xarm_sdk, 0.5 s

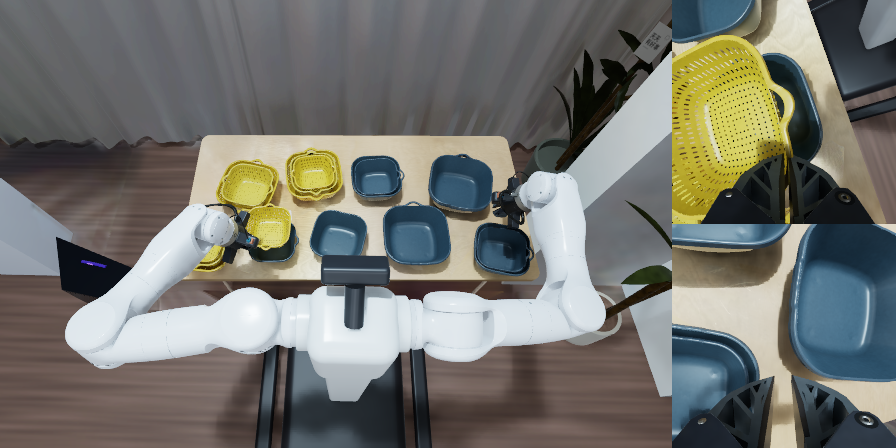R 435 -468 149, 29 19 -94, 96 -9 28, 12. L 308 292 148, 23 -26 -94, -90 30 -30, 3. Camera -193 31 1240, 46 0 -89, 1 -100 0
right.set_servo_cartesian([435.1, -468.0, 148.5, 163.5, -12.1, 88.0])
right.set_gripper_position(129)
left.set_servo_cartesian([308.5, 291.7, 147.8, -162.2, -9.6, -111.6])
left.set_gripper_position(29)

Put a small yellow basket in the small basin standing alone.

right.set_servo_cartesian([435.2, -467.9, 148.4, 163.5, -12.1, 88.0])
right.set_gripper_position(125)
left.set_servo_cartesian([294.9, 285.6, 139.6, -162.2, -9.5, -110.7])
left.set_gripper_position(0)
